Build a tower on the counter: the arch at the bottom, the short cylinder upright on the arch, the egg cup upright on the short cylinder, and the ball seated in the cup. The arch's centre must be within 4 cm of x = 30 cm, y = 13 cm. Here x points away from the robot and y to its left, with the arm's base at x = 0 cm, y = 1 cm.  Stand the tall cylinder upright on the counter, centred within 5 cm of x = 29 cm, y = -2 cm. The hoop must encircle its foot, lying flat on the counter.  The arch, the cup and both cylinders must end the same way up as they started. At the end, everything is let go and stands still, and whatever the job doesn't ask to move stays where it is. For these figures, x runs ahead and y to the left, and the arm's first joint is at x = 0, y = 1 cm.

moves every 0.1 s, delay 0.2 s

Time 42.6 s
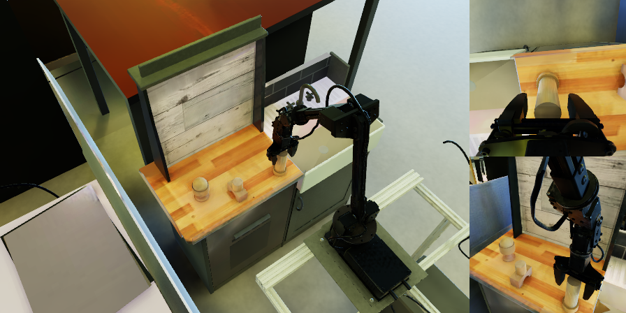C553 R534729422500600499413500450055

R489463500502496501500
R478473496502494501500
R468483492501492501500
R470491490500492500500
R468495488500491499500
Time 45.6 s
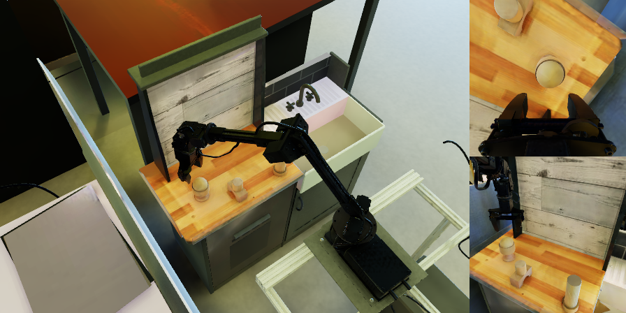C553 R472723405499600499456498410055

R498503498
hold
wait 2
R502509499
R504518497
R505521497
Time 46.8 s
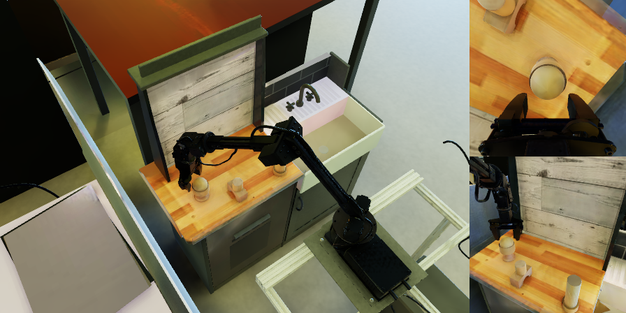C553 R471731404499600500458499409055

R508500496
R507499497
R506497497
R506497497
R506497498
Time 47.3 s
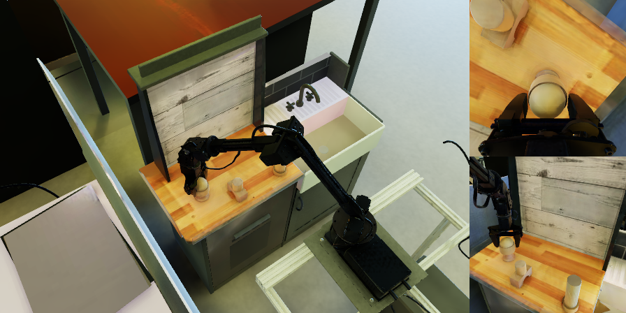C553 R475734402501600499458499409055

R503496499
R501496500
R500497500
R500497500
R499498500
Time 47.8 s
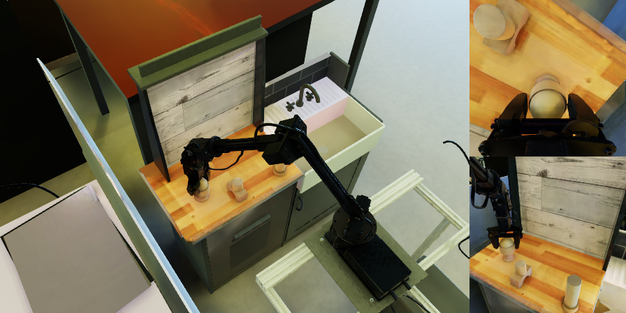C553 R477734401501600499458499409055

R500499501
hold
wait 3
R500501500501500500482
R500501500501500500482
R500500499500500500489
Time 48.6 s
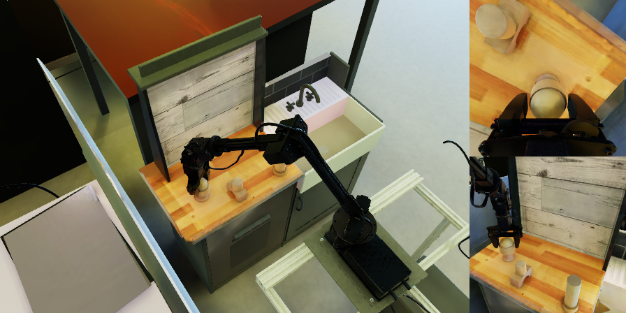C553 R477733401500600500459500409052

R500500499500500500490
R501500500500500500490
R500490500
R498481500
R505473502500503500490
R513469504500506500490
R523467505500507501490
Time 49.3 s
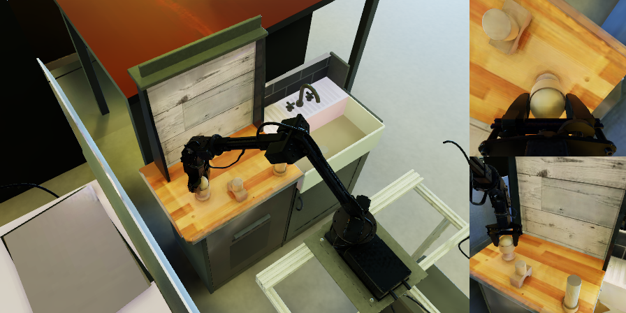C553 R477730401501600500459500409049

R532468506500508501490
R534473507500508501490
R532479509501508502490
R526485507501507501490
R518490506500506501490
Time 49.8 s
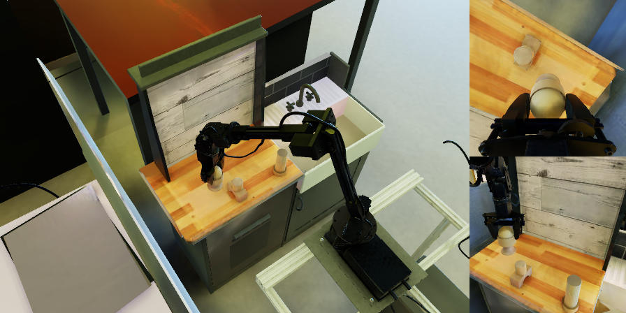C553 R489717401501600500454500411049

R514495506500504502490
R514499505500503501490
R514500504
R511500504
R509500504
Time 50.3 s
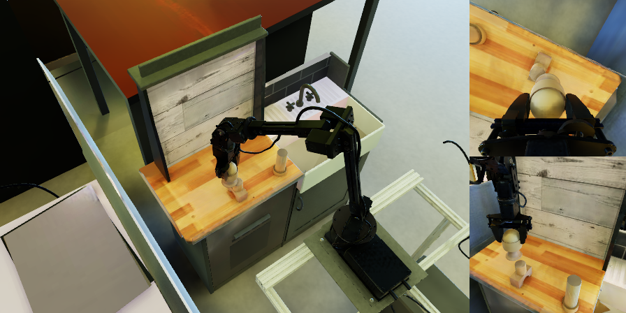C553 R497715402501600500448500414049

R508500504
R509500504500502501490
R509500503
R506499503
R504499503
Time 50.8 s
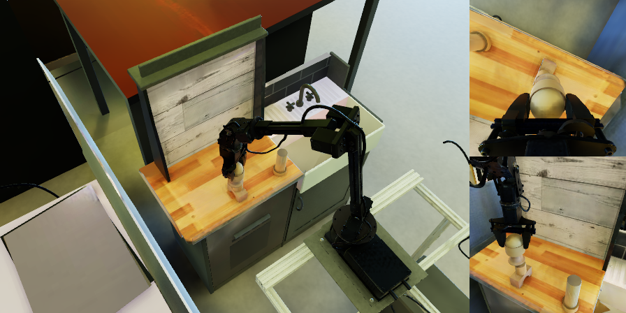C553 R501716402501600500448500415049

R502499503
R501499503
R501499503
R501499503
R501499502
hold
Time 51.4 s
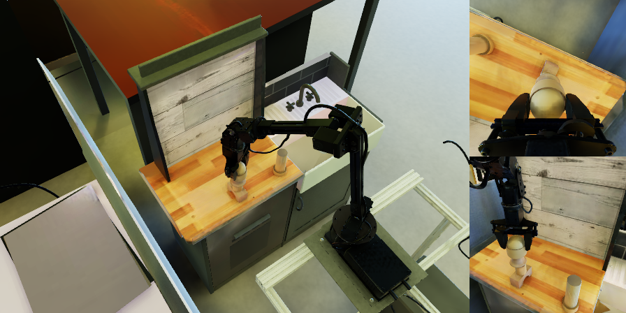C553 R503716403501600500447501415049

hold
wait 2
R499503500
R499507500500501499490
R500509500
R500508499
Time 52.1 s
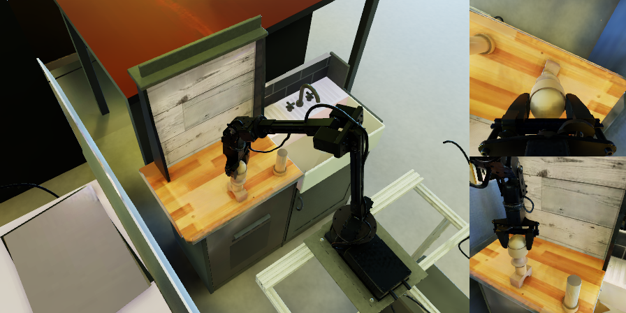C553 R503716403500600501447501415049

R501508499
R501511499
R501509498
R501506498
R501504499
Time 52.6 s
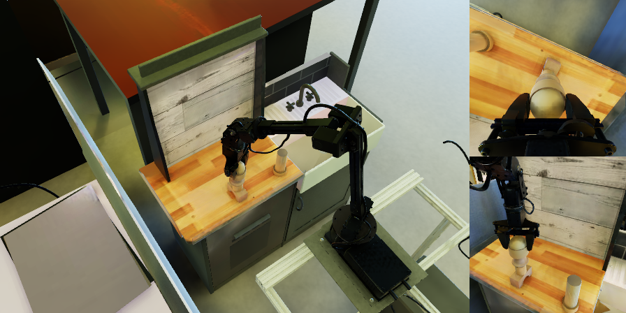C553 R502717404498600502447501415049

R501504499
R501504498
R501504499
R501502499
hold
hold
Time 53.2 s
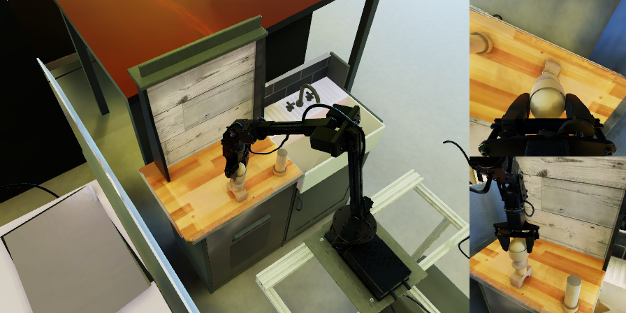C553 R502718403500600501447501415049

hold
R500500500499500499514
R499500500500500500508
R499501500500500500506
hold
hold
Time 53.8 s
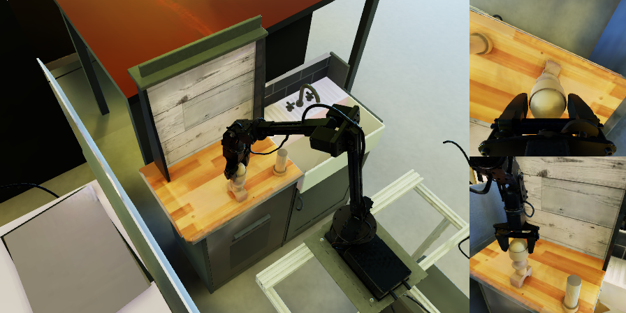C553 R502718403500600501447501415055

hold
R499489500
R498478501501499501500
R497471501
R498467501
R507468495501500502500
R517469489
